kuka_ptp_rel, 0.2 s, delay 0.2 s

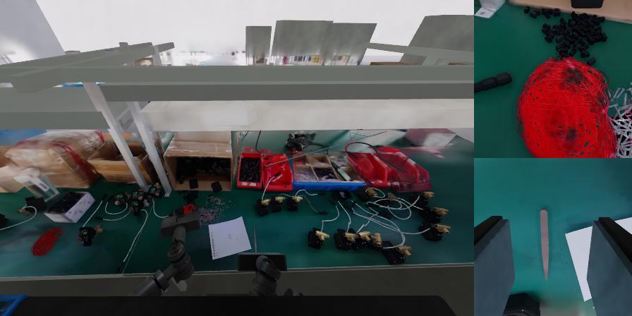R joints 104 -112 26 80 -19 -96 63, 322 -81 86, 42 0 -91, 1 100 0, 32. L joints -86 -106 127 -75 75 56 -78, 522 255 94, 84 23 -50, 27 -96 0, 82. Torso joints 59. Base. Camera 71 -2 787, 78 0 -62, 0 -100 0

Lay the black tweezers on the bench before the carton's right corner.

R: GRIP(30.9)
SET_base({forward 10.1, left -0.6, turn_left 0.00})
